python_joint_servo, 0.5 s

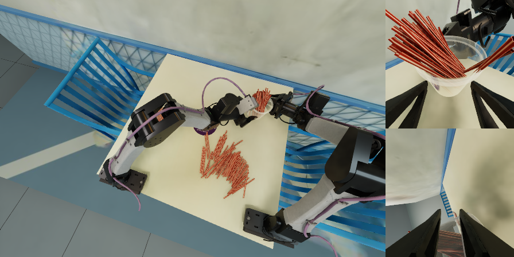R joints -4 125 73 13 -55 67, 511 -206 110, 50 79 -35, -34 -19 -92, 32. L joints -43 135 83 33 11 4, 434 -147 103, 54 -78 -32, -82 -57 0, 74. Camera 40 12 699, 36 11 -93, 29 -96 0
right.servo_j([-0.063, 2.175, 1.281, 0.222, -0.969, 1.176])
right.gripper.move(0.032)
left.servo_j([-0.757, 2.360, 1.443, 0.585, 0.197, 0.063])
left.gripper.move(0.074)

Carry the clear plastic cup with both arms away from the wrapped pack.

right.servo_j([-0.207, 2.345, 1.536, -0.184, -1.116, 0.907])
left.servo_j([-0.820, 2.583, 1.854, 0.363, 0.111, 0.035])
left.gripper.move(0.075)
